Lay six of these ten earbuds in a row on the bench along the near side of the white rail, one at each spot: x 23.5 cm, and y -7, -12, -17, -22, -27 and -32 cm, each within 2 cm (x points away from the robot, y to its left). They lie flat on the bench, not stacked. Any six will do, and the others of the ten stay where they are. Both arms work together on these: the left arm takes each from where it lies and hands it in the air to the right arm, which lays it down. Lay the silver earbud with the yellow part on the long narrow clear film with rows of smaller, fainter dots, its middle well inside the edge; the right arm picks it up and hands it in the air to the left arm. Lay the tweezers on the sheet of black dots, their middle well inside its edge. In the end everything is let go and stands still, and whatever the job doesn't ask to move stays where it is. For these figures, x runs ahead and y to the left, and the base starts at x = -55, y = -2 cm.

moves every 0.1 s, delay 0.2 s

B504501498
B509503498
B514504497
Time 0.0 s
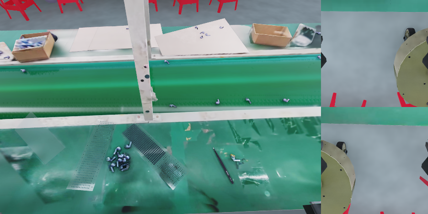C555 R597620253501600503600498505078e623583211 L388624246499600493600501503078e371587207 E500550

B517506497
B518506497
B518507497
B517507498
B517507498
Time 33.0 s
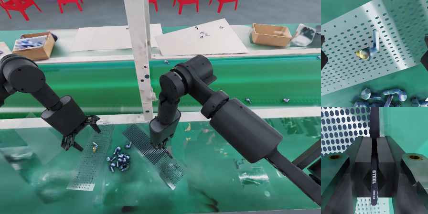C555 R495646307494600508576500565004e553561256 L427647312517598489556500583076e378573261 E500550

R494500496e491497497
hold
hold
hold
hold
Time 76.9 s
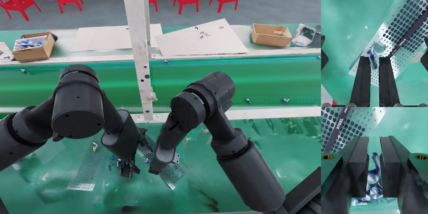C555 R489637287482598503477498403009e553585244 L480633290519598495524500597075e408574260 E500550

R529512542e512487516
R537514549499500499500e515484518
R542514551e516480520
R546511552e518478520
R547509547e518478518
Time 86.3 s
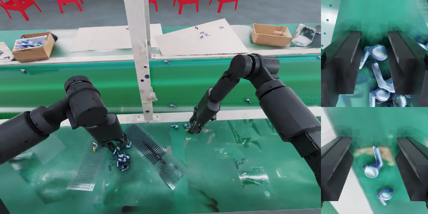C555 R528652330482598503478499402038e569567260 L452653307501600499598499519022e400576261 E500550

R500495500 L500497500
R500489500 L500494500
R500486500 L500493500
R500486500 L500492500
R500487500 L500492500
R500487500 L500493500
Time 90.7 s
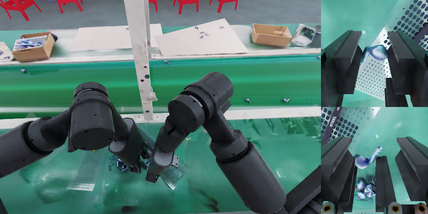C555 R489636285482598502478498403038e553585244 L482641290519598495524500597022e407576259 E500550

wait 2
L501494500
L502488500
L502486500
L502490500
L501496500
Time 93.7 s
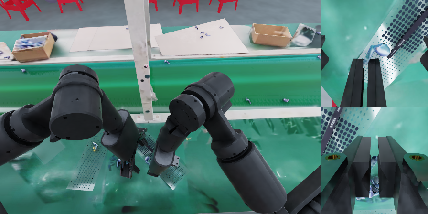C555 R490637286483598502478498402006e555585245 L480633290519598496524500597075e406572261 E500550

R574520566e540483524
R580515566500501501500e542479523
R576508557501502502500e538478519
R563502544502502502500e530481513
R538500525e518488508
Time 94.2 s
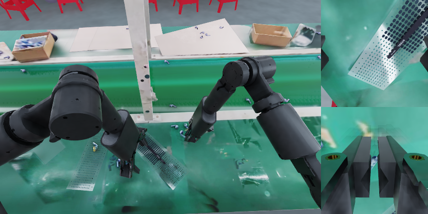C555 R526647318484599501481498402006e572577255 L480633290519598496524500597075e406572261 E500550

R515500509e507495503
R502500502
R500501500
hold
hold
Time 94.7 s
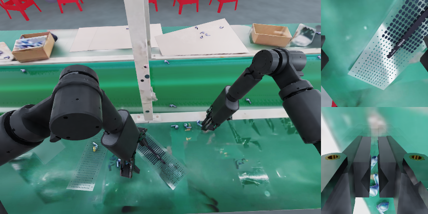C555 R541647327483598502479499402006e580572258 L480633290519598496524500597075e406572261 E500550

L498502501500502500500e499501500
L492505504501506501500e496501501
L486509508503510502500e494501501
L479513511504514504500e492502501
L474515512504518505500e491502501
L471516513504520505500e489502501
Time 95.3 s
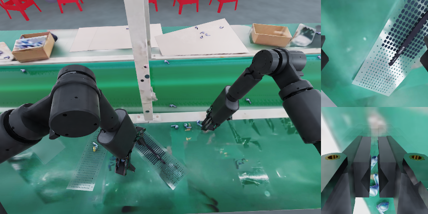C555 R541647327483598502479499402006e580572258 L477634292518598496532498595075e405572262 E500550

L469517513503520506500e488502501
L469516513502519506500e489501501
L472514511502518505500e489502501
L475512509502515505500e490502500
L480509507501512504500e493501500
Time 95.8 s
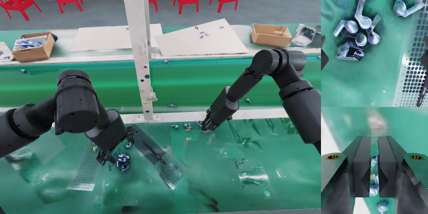C555 R541647327483598502479499402006e580572258 L462642299507600498565497576075e399573263 E500550

L489505504500507502500e496501500
L496502502e498501500
hold
hold
hold
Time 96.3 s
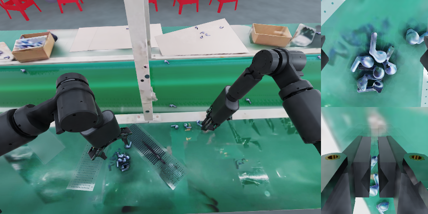C555 R541647327483598502479499402005e580572258 L453646302501600499578500562075e396573263 E500550

hold
L499502501500500500460
L498502501500499500460
L498502501500499500460
L498502501500499500473e504509495
L499501500500499500492e506510494
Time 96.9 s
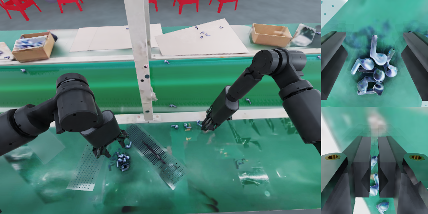C555 R541647327483598502479499402005e580572258 L453647303501600500578500563038e396573263 E500550

L500502500
L500503501
L499503501
L499502500
L499502500
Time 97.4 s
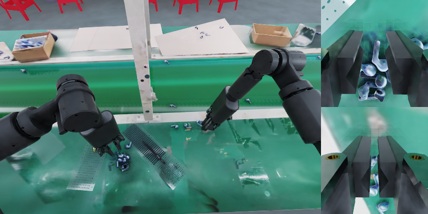C555 R541647327483598502479499402005e580572258 L452648303500600500577500563020e397576261 E500550

L500503500e503506496
L500503500e503507496
L501503499
L500503499
hold
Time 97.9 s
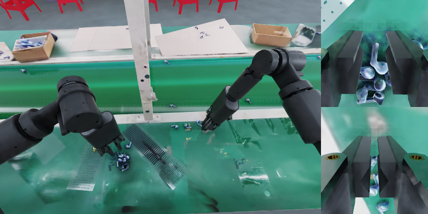C555 R541647327483598502479499402005e580572258 L452649303501600500577499564020e398577260 E500550

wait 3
R500502500 L501502500
R500504500 L501503500
R500504500 L501503500
R499504500 L501503499
R499504500 L501503499
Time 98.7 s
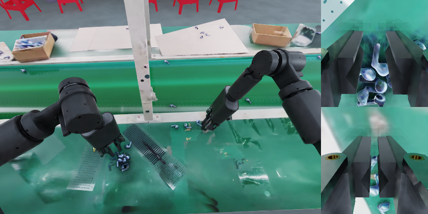C555 R541648328482598503479499402005e580572258 L452650303500600500577500564020e398578260 E500550

R500504500 L501502500
R500503500 L501502500
R499503500 L501502500
R500502500 L500502500
R500502499 L500503500
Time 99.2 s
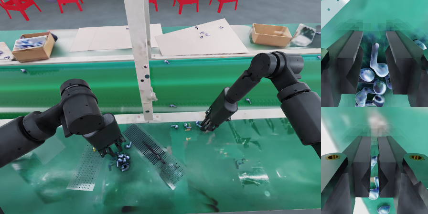C555 R540649328482598503479499402005e580573258 L452651303501600499577500564020e398578260 E500550

R500503499 L500503500
R499502500 L500503500
R499502500 L500503500
R500503500 L500503500
R500502500 L500502500
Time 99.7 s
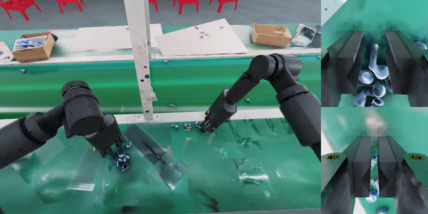C555 R540651327482598502479498402005e580573258 L452652303501600499577500564020e398579260 E500550

R500502500 L500502500
R500502500 L499503500
L500502500
hold
hold
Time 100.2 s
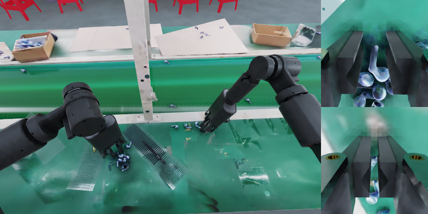C555 R540651327482598503479499402005e580573258 L453653303501600499577500564020e398579259 E500550

hold
R500501500500500500535 L500500500500500500485
R500500500500500500535 L500500500500500500485
R500500500500500500527 L500500499500500500492
R500501500500500500508 L500501500
hold
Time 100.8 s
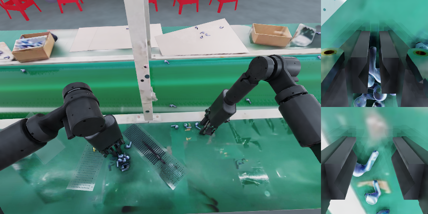C555 R540651327482598503479499402032e580573258 L452653303501600499577500564008e398579259 E500550

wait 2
R500494500 L500496500
R500488500 L500493500
R500487499 L500493500
R500486500 L500492500
R500487500 L500492500
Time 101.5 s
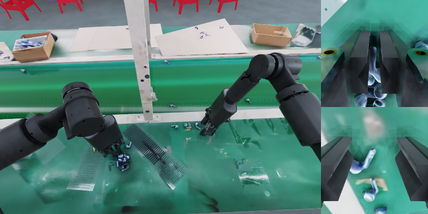C555 R540649327482598502479498402038e580573258 L452652303501600500577500564008e398579259 E500550

R500486500 L500492500
R500486500 L500493500
R500491500 L500495500
R500497501 L500498500
hold
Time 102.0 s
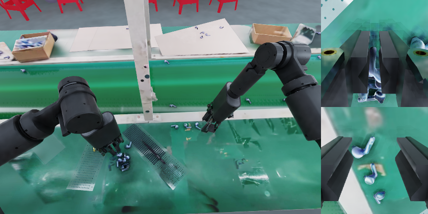C555 R540642327483598502479498402038e580571259 L452648303500600500577500564008e398577260 E500550

hold
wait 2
L503500499500498499500e500501500
L509499496500494498500e503501499
L517498494499490497500e506501499
L524498491499486496500e509500499
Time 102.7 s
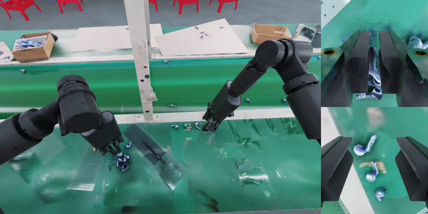C555 R540641327483598502479499402038e580570259 L453647303501600500575499566008e399577260 E500550

L530496489499483495500e509501498
L532495487497482495500e511500498
L533494485497481494500e511500498
L532493485497481494500e509501497
L529494486496483495500e510500498
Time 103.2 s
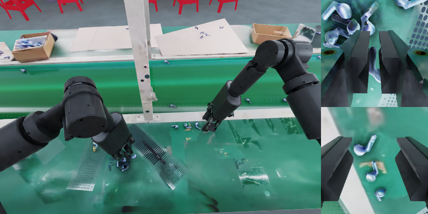C555 R540641327483598502479499402038e580570259 L465645298509600498554497584008e403577260 E500550

L525495488496486496500e509500498
L520496490497489497500e507500498
L512497494498494498500e504500499
L504499498e501500500
hold
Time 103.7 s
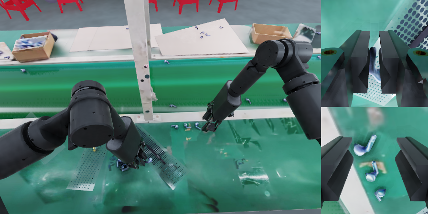C555 R540641327483598502479499402038e580570259 L480642291519598496525499597008e407577258 E500550

hold
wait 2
R493501495e497504498
R474502482499500499500e487510495
R451502466498499498500e475516490
R434500452e466521485
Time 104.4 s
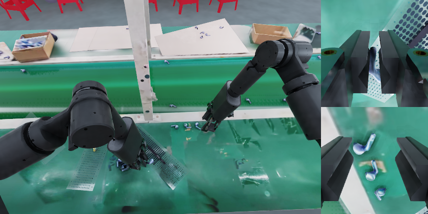C555 R540641327483598503478499402038e580570259 L481641290519598495524500597008e408577258 E500550

R427495442e462523480
R428489438501500500500e461520478
R436485441501501501500e463516478
R451485452501501502500e470512481
R471490469e482508487
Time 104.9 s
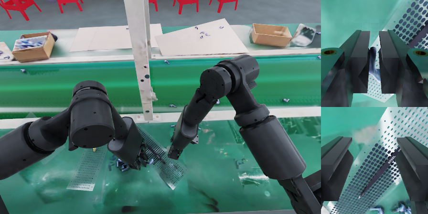C555 R502638298484599501478498403038e562581250 L481641290519598495524500597008e408577258 E500550

R489496488e494503495
R498500498
hold
hold
hold
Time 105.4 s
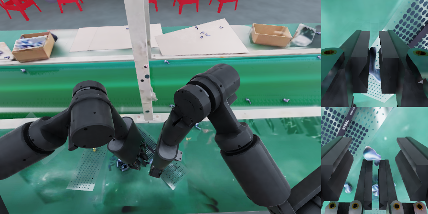C555 R491634288483598503478499403038e554584246 L481641290519598495524500597008e408577258 E500550

L502495499
L505490498
L506488498
L506488498
L506488498
L504492499
L501498500
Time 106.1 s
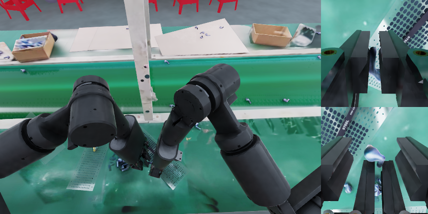C555 R491634288483598503478499403038e554584246 L483637289519598495524500597008e410575259 E500550

hold
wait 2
R500500500500500501495
R500500500500500501495
R500501500500500500494
R500500500500500500494
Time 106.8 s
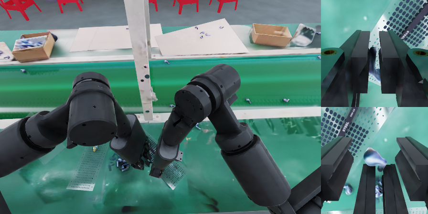C555 R492634288483598502477498403036e554584246 L484635289519598495524500597008e411574259 E500550

R500500500500500500494
R500501500500500500494
R500500500500500500494
R500500500500500500495
R500500500500500500494
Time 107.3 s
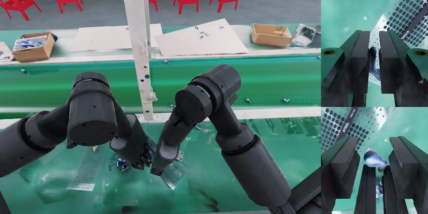C555 R492635288483598502477498403025e554584246 L484635289519598495524500597008e411574259 E500550

R500500500500500500494
R500501500500500500495
R500501500500500500494
R499500500500500500495
R499500500500500500495
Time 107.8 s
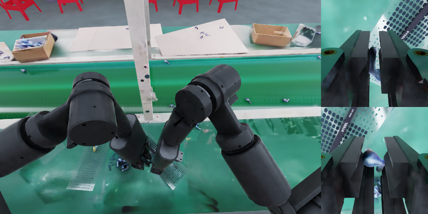C555 R492634287483598502478498403017e554584246 L484635289519598495524500597008e411574259 E500550

R500500500500500500507
hold
hold
hold
L500500500500500500540
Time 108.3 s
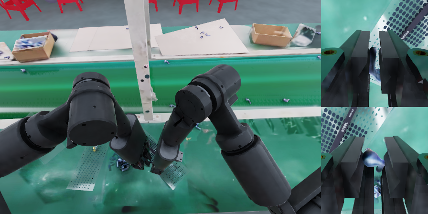C555 R492634287483598502478498403017e554584246 L484635289519598495524500597007e411574259 E500550

L500500500500500500540
L497495500500500500540
L494490501500500500540
L493489502500500500530
L495492502500499500519
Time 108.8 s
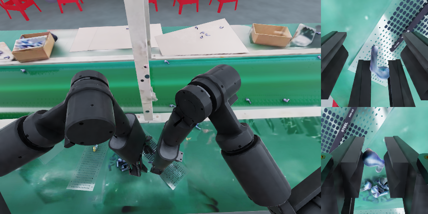C555 R492634287483598502477498403017e554584246 L484634288519598495525500597047e411573259 E500550

L498497501500499500507
hold
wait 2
R505503506e504500502
R520511521500499499500e512497508
R539519539499498497500e522493514
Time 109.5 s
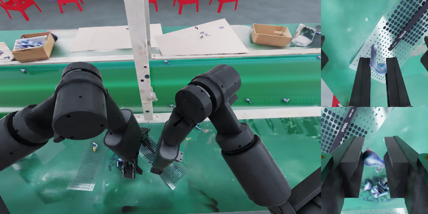C555 R492634287483598502477498403017e554584246 L482631289519598495524500597076e410572260 E500550

R557523553498498497500e530488519
R572522560e538485521
R581518562e542482520
R580512556501501501500e540480517
R575507547501502503500e537480514
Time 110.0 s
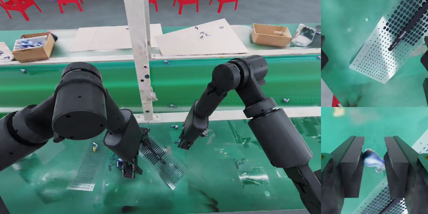C555 R520645312486599500481497402017e569578254 L482631289519598495524500597076e410572260 E500550

R561504534501503503500e529484509
R537500520e518490505
R514500507e507497502
R503500502
hold
